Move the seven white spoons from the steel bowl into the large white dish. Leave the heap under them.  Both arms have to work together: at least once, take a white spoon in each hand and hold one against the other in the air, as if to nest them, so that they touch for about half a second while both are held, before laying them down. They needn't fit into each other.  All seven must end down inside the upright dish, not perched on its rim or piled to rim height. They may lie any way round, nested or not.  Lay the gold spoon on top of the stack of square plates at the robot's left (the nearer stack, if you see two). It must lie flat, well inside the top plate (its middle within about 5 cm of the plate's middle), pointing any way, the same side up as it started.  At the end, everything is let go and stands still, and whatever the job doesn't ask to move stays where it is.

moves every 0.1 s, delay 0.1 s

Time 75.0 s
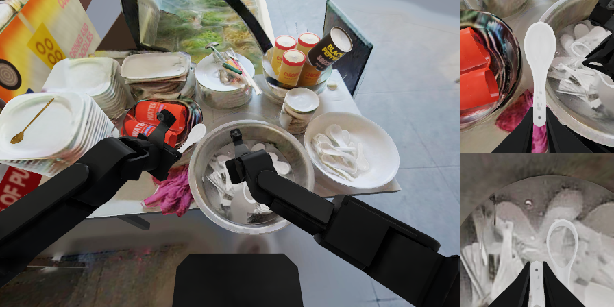C559 R505641318486591538594500534014e575594260 L464610313535579550582500442014e387571240

R500500500500500500486
R493490498
R487480495
R485456498
R486436500503498501490
R503426514506500502490
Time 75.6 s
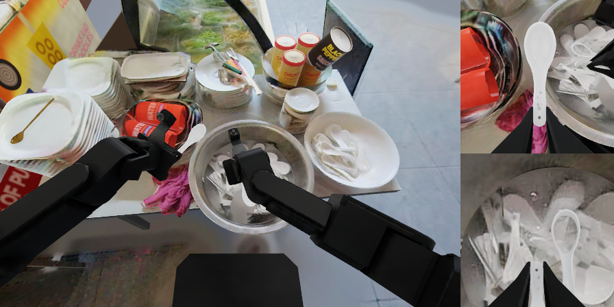C559 R503631314489593534595500531014e575593262 L464610313535579550582500442014e387571240

R517429519506503503490
R543454524504508501490
R562476531504512500490e545478509
R571491532502514499490e548477503
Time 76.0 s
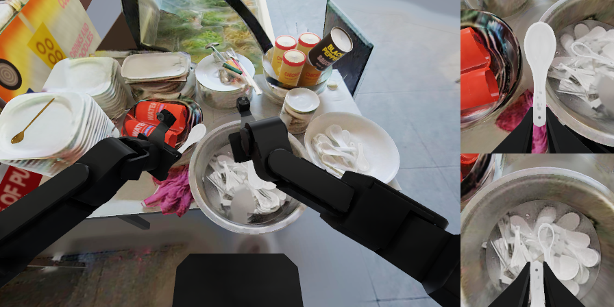C560 R517614328488592537597503524014e586587275 L467611320535579550582500443014e391572246

R571494533503513497490
R569494533502514499490
R568496532502514499490
R572497533502515498490e534478498
